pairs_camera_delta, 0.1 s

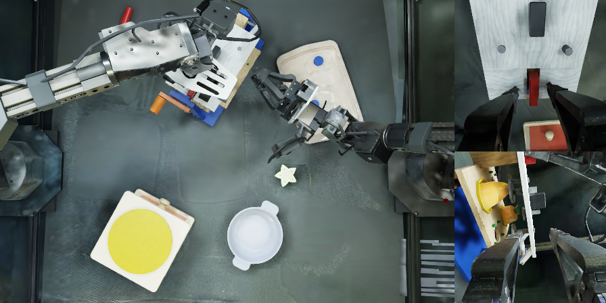R 59 -146 719, -86 -52 4, 6 -16 -98, 30. L -64 -122 708, -1 7 100, 88 48 -2, 31. Camera 856, 0 -6 -100

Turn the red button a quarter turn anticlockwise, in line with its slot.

R: position x=+0 y=+0 z=+0 rotation rx=+0.0 ry=+0.0 rz=-0.1 grip=-1 | L: position x=+0 y=+6 z=-36 rotation rx=-0.9 ry=+0.9 rz=+7.8 grip=+9
